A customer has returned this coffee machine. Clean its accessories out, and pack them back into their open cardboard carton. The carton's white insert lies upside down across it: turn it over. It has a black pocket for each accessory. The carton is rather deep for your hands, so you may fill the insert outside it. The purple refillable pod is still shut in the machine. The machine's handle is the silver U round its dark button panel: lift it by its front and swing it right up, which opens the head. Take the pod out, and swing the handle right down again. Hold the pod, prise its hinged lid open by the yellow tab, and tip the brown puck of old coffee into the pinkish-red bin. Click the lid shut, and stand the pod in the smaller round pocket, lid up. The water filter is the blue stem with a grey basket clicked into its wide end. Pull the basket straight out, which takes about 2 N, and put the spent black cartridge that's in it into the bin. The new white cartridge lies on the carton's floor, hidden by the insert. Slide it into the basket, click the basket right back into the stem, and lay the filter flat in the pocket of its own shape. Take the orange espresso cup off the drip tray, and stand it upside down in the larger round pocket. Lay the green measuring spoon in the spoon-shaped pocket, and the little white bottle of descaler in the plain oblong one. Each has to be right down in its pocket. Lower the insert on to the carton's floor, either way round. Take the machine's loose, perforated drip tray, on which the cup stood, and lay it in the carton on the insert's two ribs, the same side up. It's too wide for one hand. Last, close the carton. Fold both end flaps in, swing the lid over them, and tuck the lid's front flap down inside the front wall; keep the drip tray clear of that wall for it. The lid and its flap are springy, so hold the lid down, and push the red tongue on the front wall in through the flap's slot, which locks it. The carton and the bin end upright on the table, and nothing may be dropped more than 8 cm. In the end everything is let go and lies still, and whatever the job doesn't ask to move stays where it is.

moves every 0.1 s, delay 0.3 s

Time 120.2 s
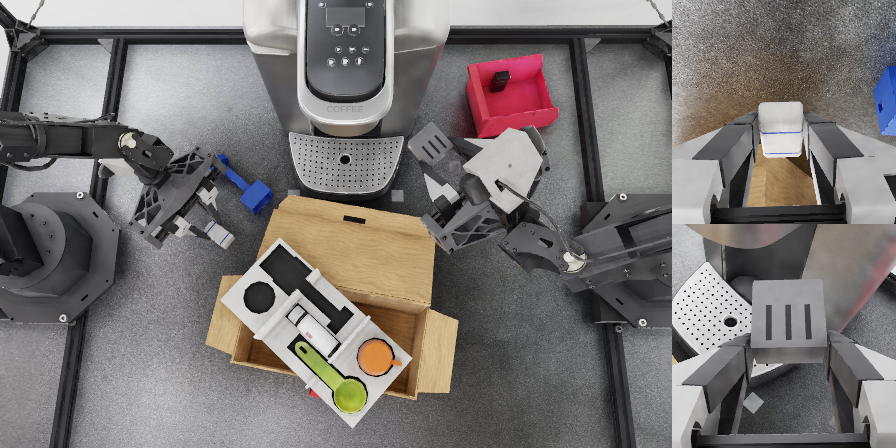C574 R526649316446543572575486564038 L451693305532591472558505581024

R479500473506488509490 L523460495501503502490
R478501473506488509490 L524459495502503503490
R479501473506488509490 L524458494502503503490
R478503472505488509490 L524457494503502504490
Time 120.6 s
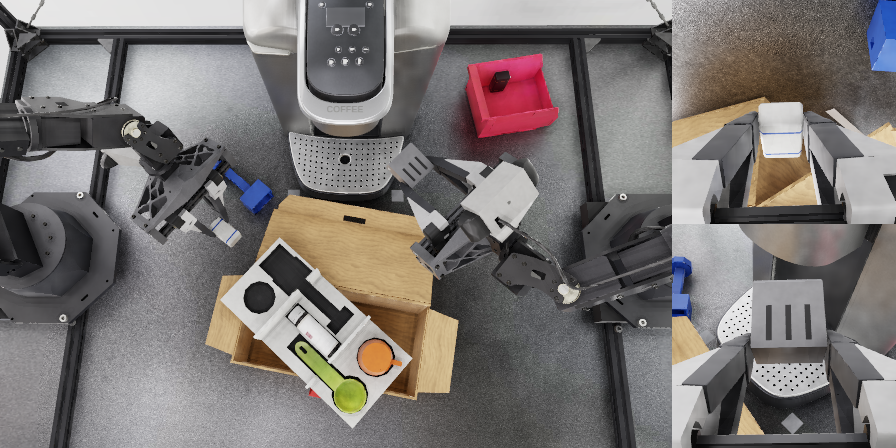C574 R519647309435533569570491571038 L456683303528591470559509580024

R477505470504487508490 L524458494504501505490
R477505471503487508490 L523460494505501505490
R477506471502488508490 L523460494506499505490
R478505471501488508490 L524459493507498505490
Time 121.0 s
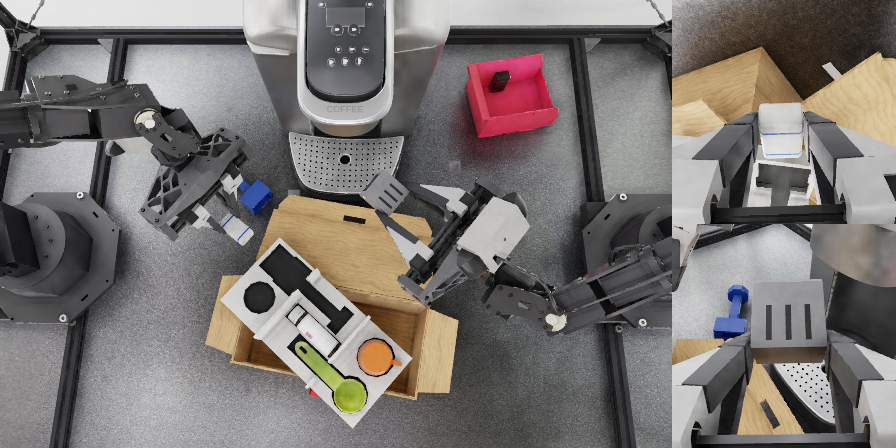C574 R511648300424523561561495579038 L463670301520594471559512580024

R478505471501488508490 L524460493507497505490
R483504476501490506490 L524460493508496504490
R488501481501492505490 L524462493509495504490
R491500485500494504490 L522465493509495503490
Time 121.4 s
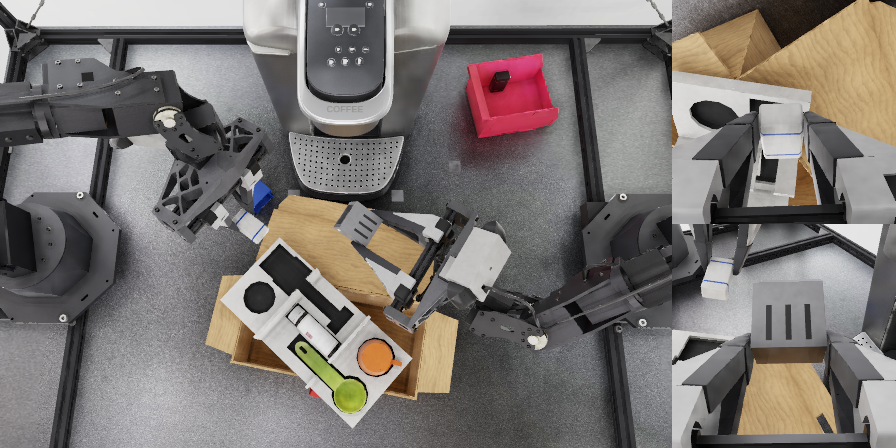C574 R503651292415515550551500586038 L470658298512597478556512582024

R493500488500495503490 L518472495507497501490
R496499491500497502490 L517478495506496501490
R498499494 L516483495505496502490
R500499495 L516486494505496502490
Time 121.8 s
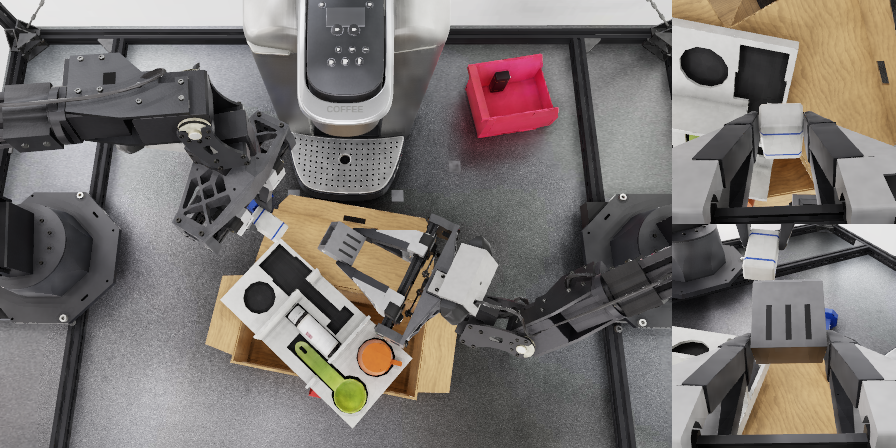C574 R500652288411512545545502589038 L477649296507599488550507586024

R500498495 L513487495505497501490
R500498495 L512487496504498500490
R500498495 L509488497503499499490
R500498496 L509490496503498499490
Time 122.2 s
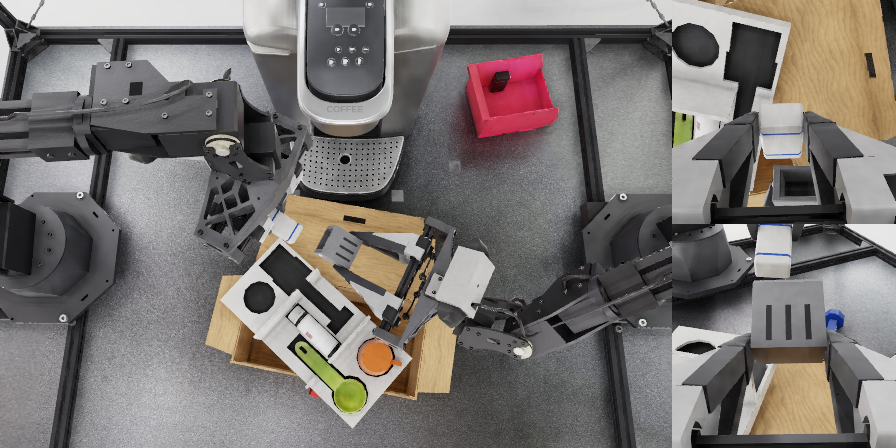C574 R499652287411512544545502589038 L481647295502600494545505589024

R500498498 L510491496503498500490
L510491495503498500490
L508491496
L505491498
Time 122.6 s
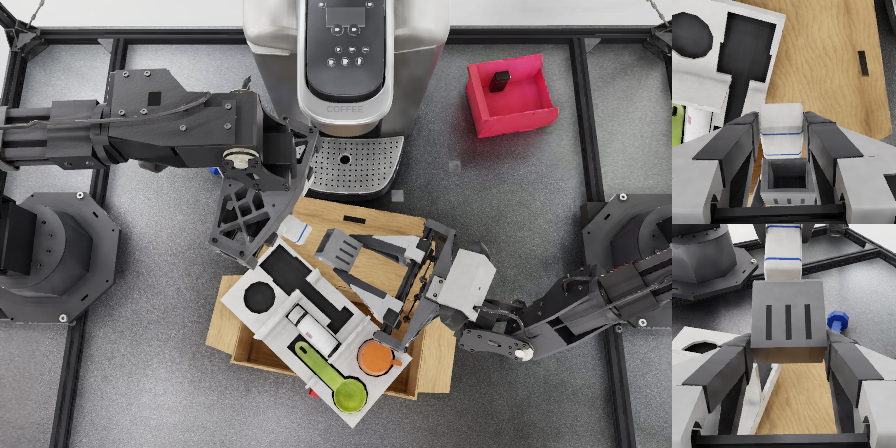C574 R499652286410511543544502590038 L484646294499600497543503590024

L504491499
L504491499
L503491499
L502493499
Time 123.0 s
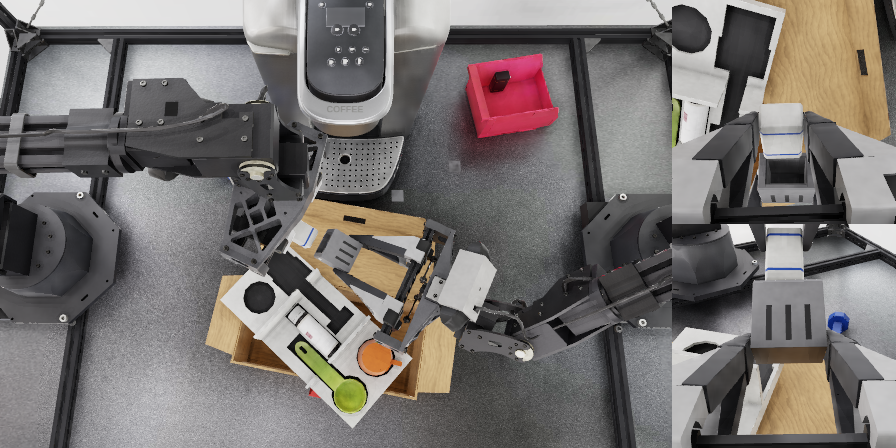C574 R499651286410511543544502590038 L485646293498600498542502591024

L501495499
L501496499
L500498500
hold
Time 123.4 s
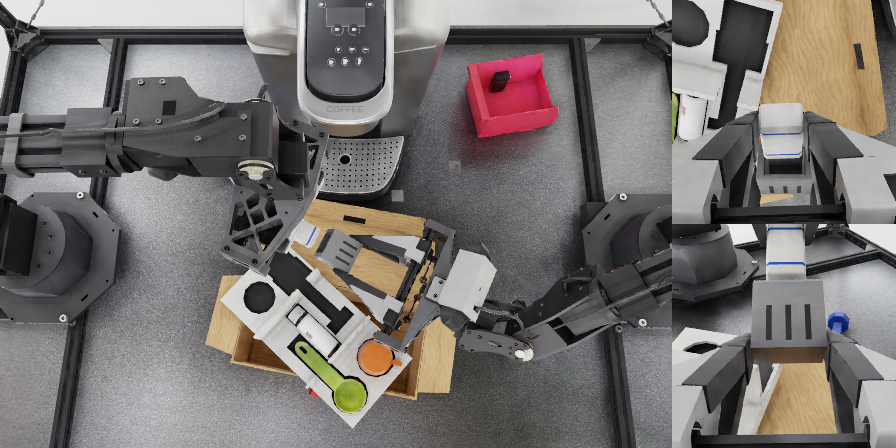C574 R499651286410511543544502590038 L486645293499600499542501591024

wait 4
L501499500501500501490
L502498499503500502490
L503498499504501503490
L504502498503501503490
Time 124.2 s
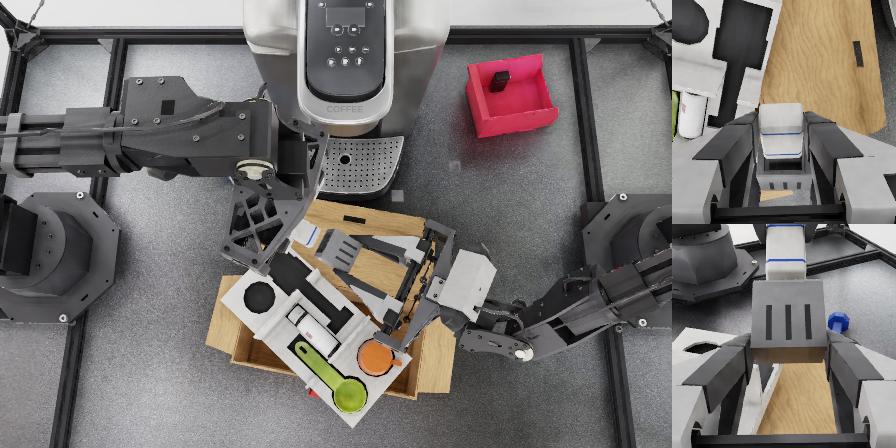C574 R499651286410511543544502590038 L486644293500600499542501591024

L504504499502501503490
L503505500
L502505500
L501504500
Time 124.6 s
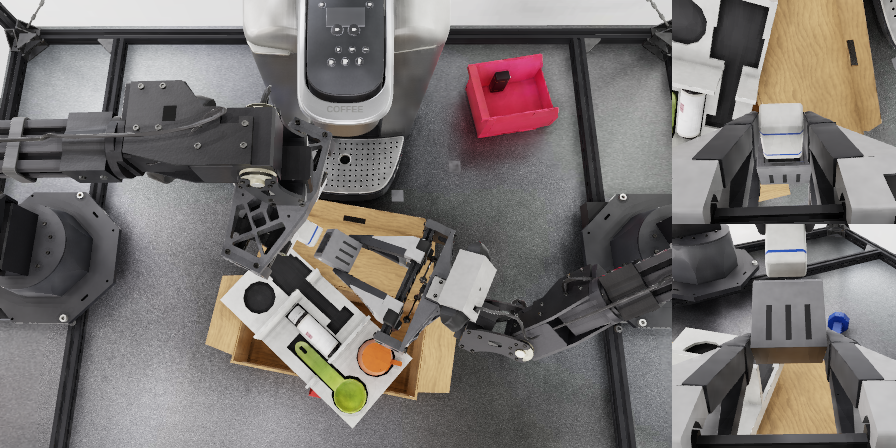C574 R499651286410511543544502590038 L486643293498600503542498591024

L501504500
L501504500
L501502499
hold
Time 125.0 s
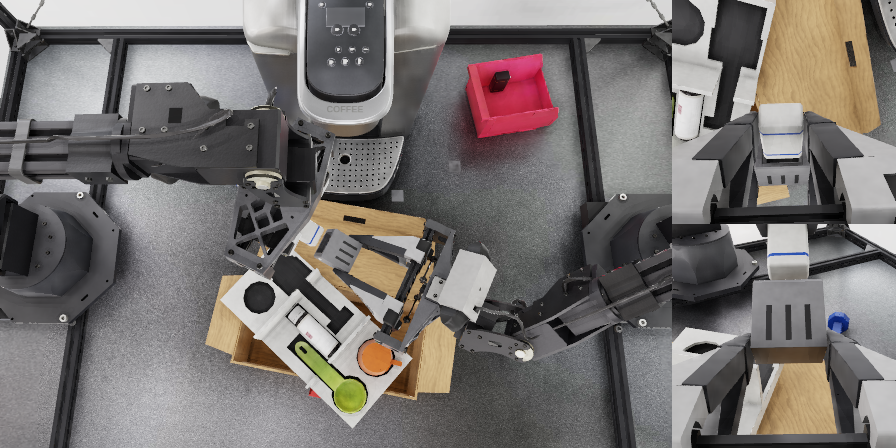C574 R499651286410511543544502590038 L487643293497600503542498591024

hold
hold
hold
L500501500
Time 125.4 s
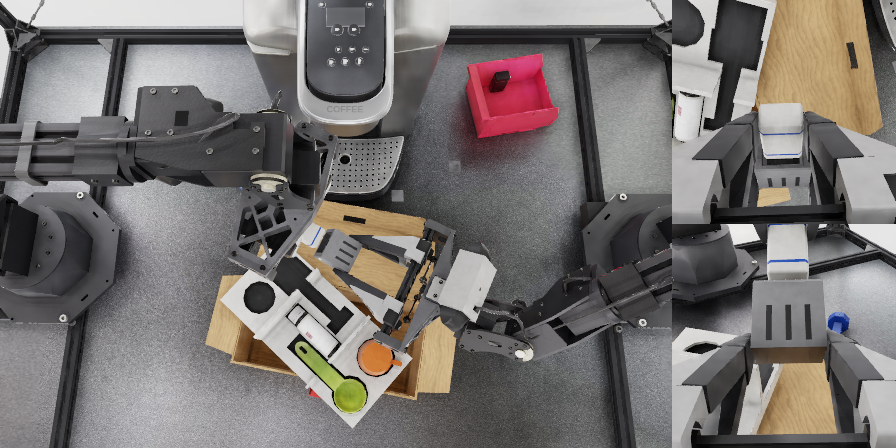C574 R499651286410511543544502590038 L487644292497600503543498590024

L501502500
L500502500
hold
L502503499
L503504498
L504504498
L505503498
L508503497
L509504496
L509505496
L505503497
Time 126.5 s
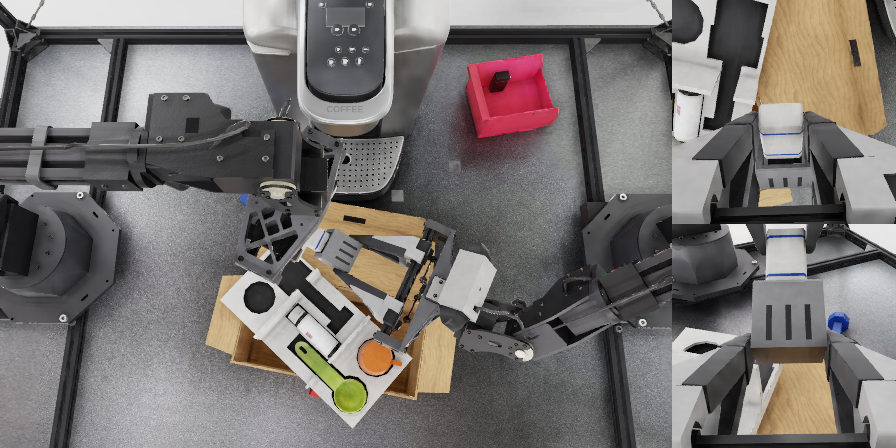C574 R499651286410511543544502590038 L489645292496600503543499590024

L505502498
L506503498
L507503497
L506504496
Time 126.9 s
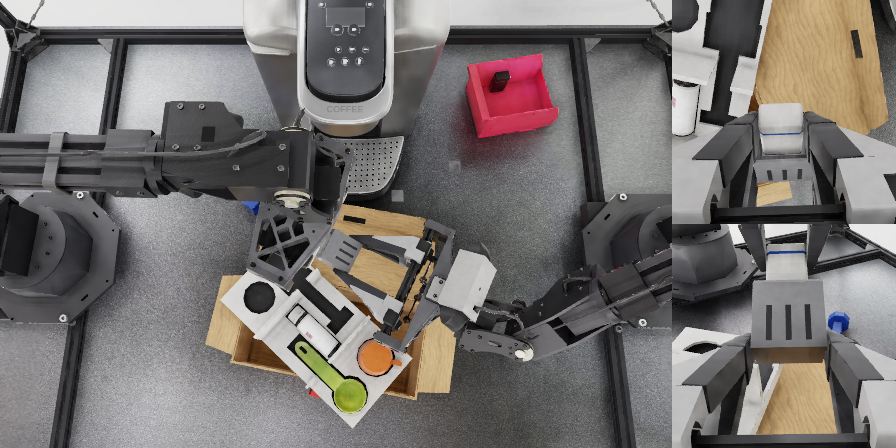C574 R499652286410511543544502590038 L491647291496600503543498590024

L504502498
L502501499
hold
hold
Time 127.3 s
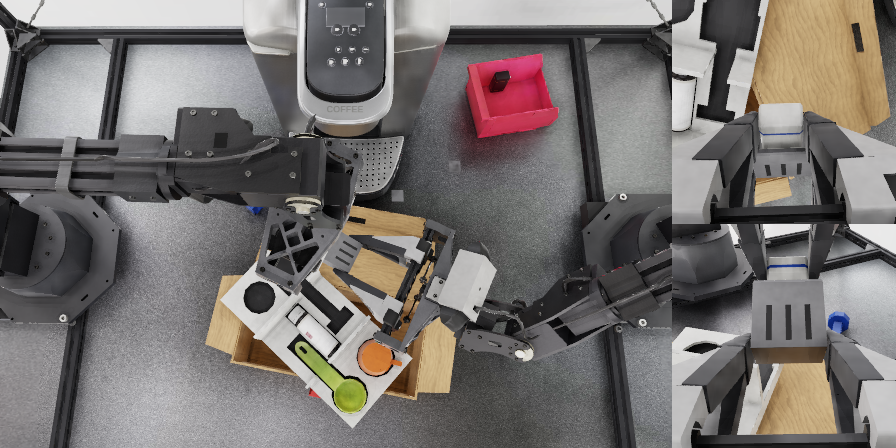C574 R499652286410511543544502590038 L493648289496600503543498590024

hold
L500500500500499500517
L500500500500499500517
L500500500500499500512
hold
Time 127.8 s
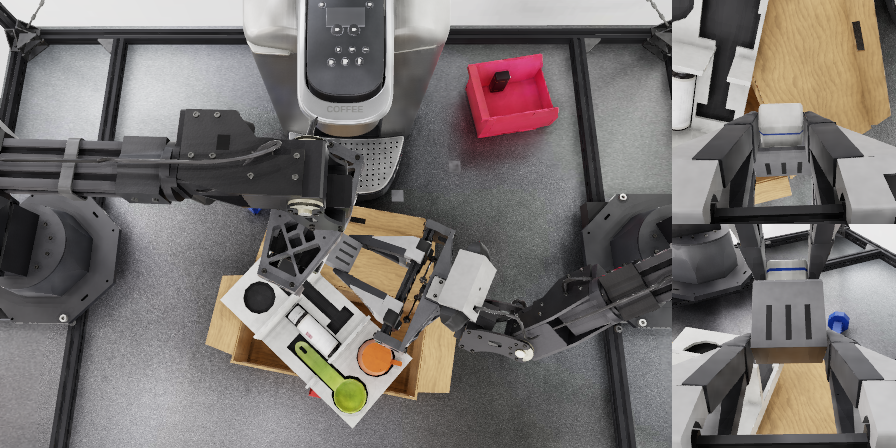C574 R499651286410511543544502590038 L493648289496600503543498590028

hold
hold
hold
hold
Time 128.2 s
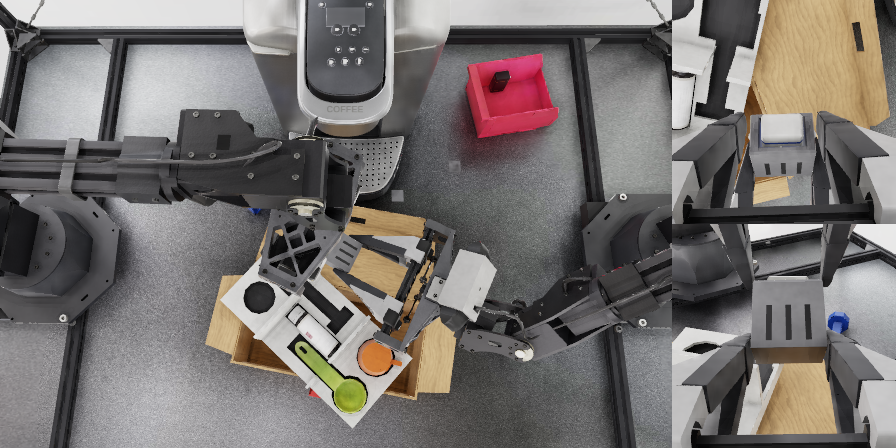C574 R499651286410511543544502590038 L493648289496600503542498591040

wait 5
L494492503
L488484506
L479491504499505500523
L472500502499511500523
R502501499499500498490 L471516506499511501520
R504502497498501496490 L474528509499510502509
R506502496497501495490 L477531511499508502500
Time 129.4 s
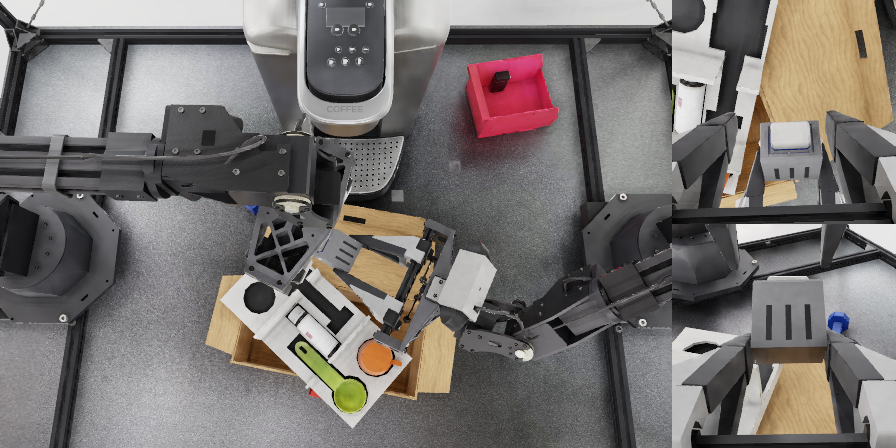C574 R499651286410511543544502590038 L488646290495600503547499588061

R508500494495502493490 L478531517499506501500
R510501492494502491490 L479530522498505501500
R510501491493502490490 L479530524498504501500
R510502492492502490490 L480529526499503500500
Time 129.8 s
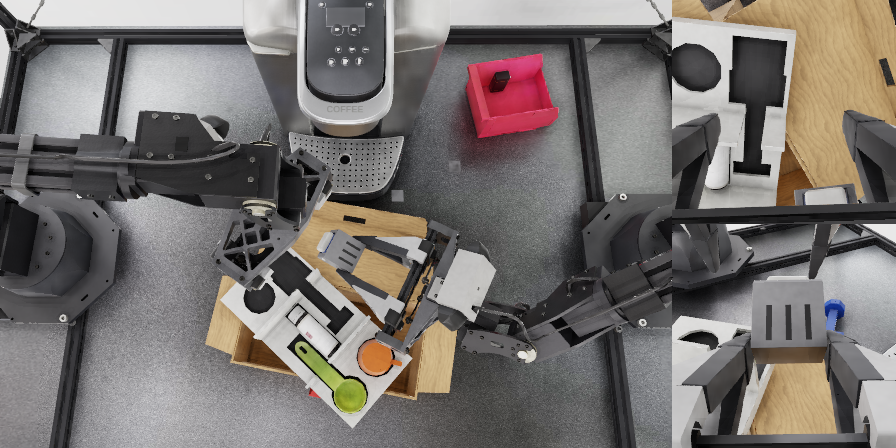C574 R501653286412518545546501589038 L480657292494600502557502582069

R510501492492503490490 L480528527499502499500
R510501492492503490490 L481527527
R508501492493502493490 L482526530499500498500
R506500493495501495490 L482524532499500497500
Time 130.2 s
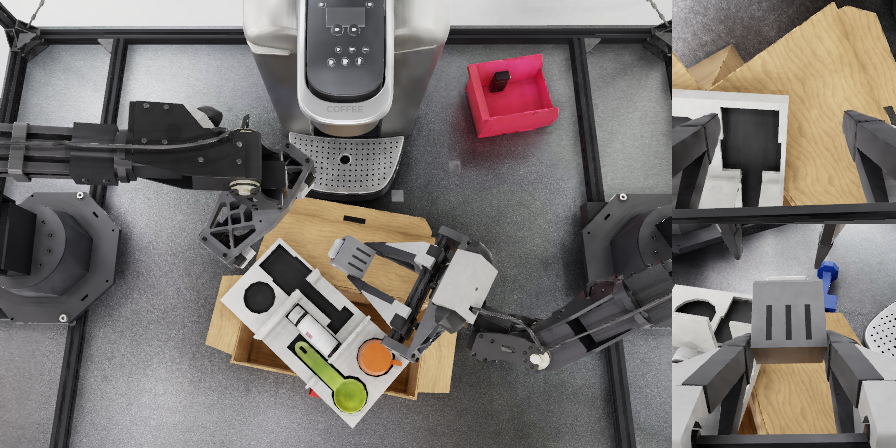C574 R505655284418532546549501587038 L474667300494600501561503579069

R504500493496500496490 L483523532499499497500
R502499495497500497490 L488515522
R501498495 L490515517500500499500
R500497496 L490516514
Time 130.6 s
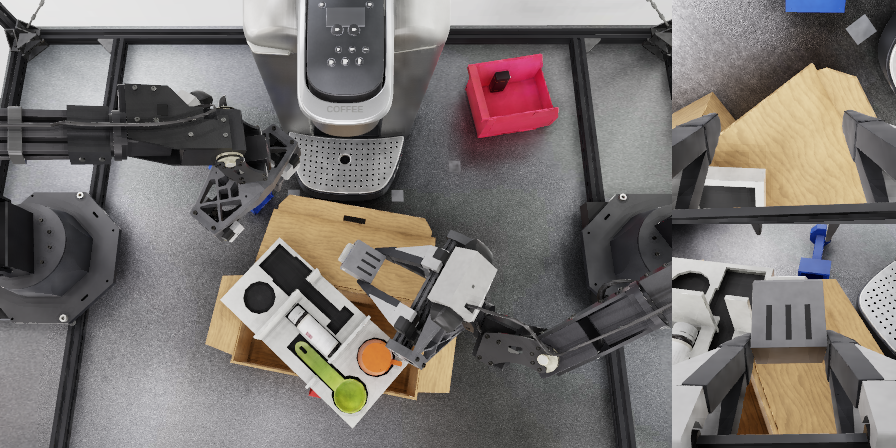C574 R507656283422542547552502585038 L470675310497600499561502579069

R499497496 L490517515500501499500
R499497496 L490517514
R499497496 L491516511
R500498497 L492513507
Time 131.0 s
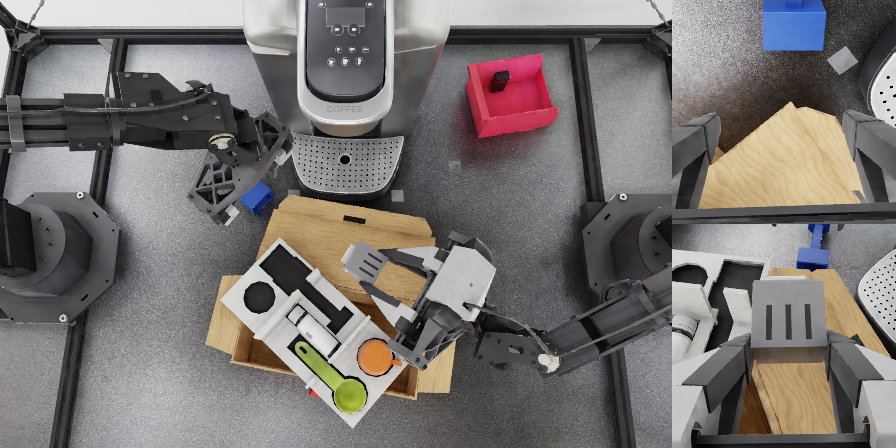C574 R508656283423544547553503585038 L468679316500600500562500579069

R499498498 L493512505
L494512503499501502500
L493514503
L493514504499502502500
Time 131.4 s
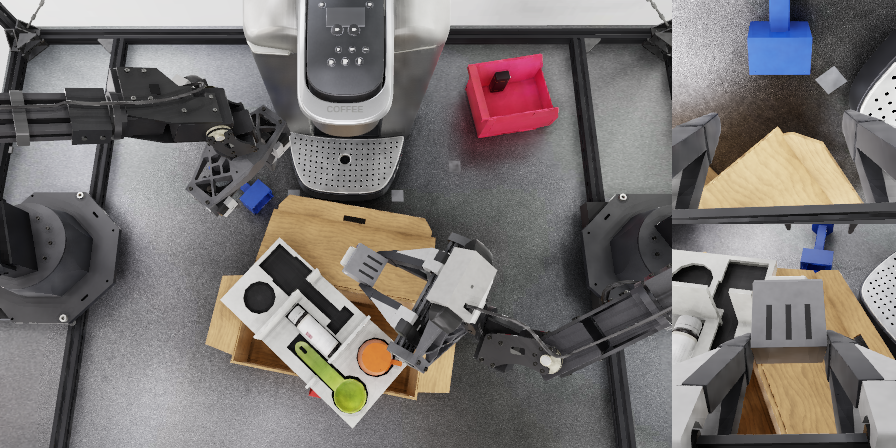C574 R507655282422544546552503585038 L468682319501600500562499579069

L493514504
L493511503
L493508501
L493507501
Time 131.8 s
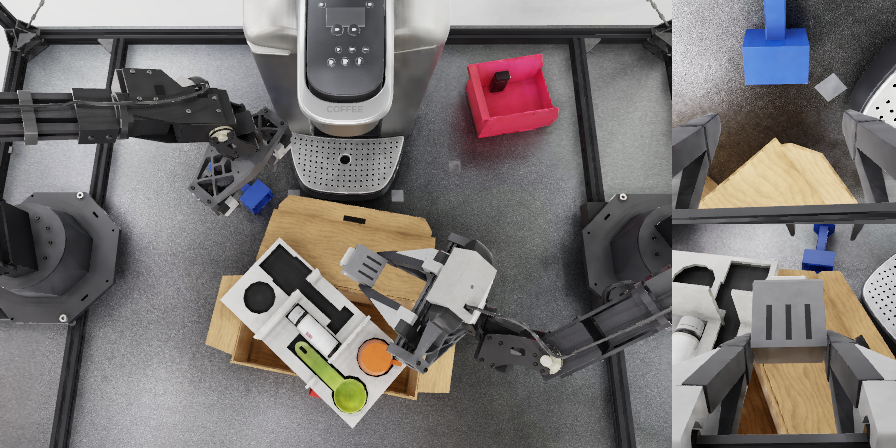C574 R507655282422544546552503585038 L468685319501600500564499577069

L493506501
L493506501
L495504501
L497502500
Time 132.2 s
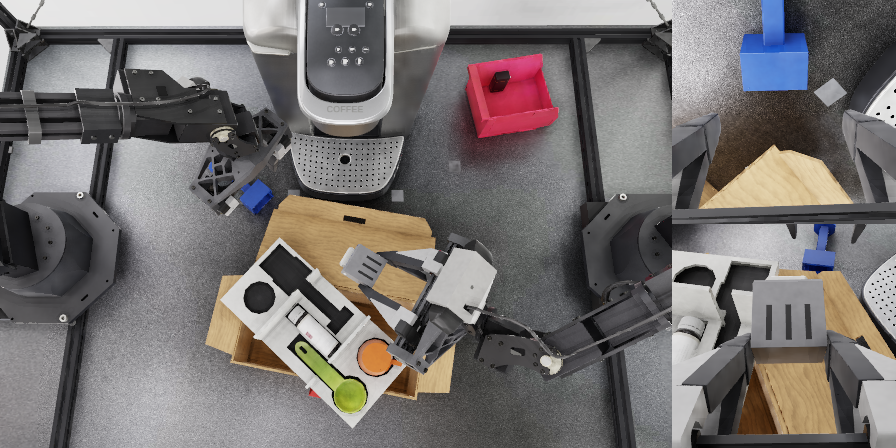C574 R507655282422544546552503585038 L467686320501600499564500577069

L498501500
hold
hold
hold
